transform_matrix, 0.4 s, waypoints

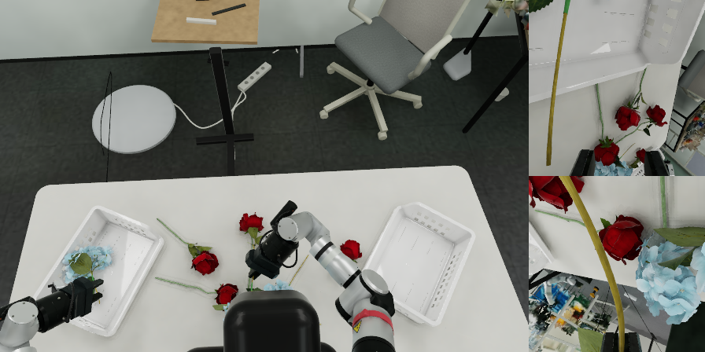R 322 12 198, -40 57 -72, -37 -82 -44, 2. L 294 493 212, 51 -48 -72, 74 -19 65, 36. Camera 44 -10 1417, 46 -2 -89, -4 -100 0
right matrix: 0.837 -0.370 -0.404 0.322 -0.088 -0.819 0.567 0.012 -0.540 -0.438 -0.718 0.198; gripper: 0.002
left matrix: 0.448 0.736 0.508 0.294 0.856 -0.191 -0.480 0.493 -0.257 0.650 -0.715 0.212; gripper: 0.036

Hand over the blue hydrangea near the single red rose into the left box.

right matrix: 0.837 -0.367 -0.405 0.322 -0.087 -0.820 0.565 0.012 -0.540 -0.439 -0.719 0.198; gripper: 0.000
left matrix: 0.702 0.670 0.241 0.316 0.638 -0.442 -0.630 0.317 -0.316 0.596 -0.738 0.192
